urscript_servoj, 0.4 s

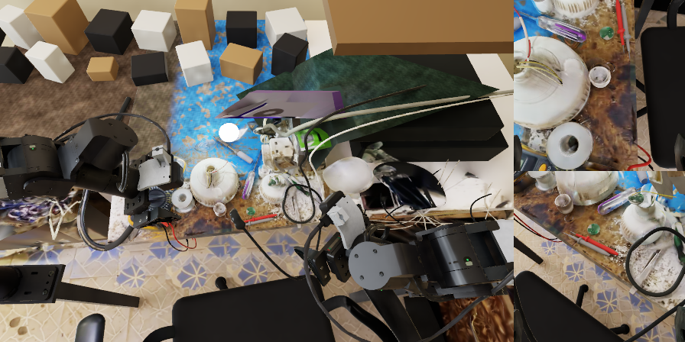R joints 94 72 43 -22 32 42, 65 -167 143, 48 58 -66, 69 -71 -12, 97. L joints -62 89 60 -24 12 16, 156 118 133, 9 -62 -78, -99 -14 0, 97. Camera -81 -49 678, 47 -1 -88, -2 -100 0
servoj([1.6435, 1.2507, 0.7466, -0.3833, 0.5516, 0.7290]) # right
rq_move(3) # right
servoj([-1.0893, 1.5538, 1.0470, -0.4209, 0.2140, 0.2785]) # left
rq_move(4) # left

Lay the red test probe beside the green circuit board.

rq_move(0) # right
servoj([-1.0914, 1.5470, 1.0054, -0.3719, 0.2352, 0.2930]) # left
rq_move(1) # left
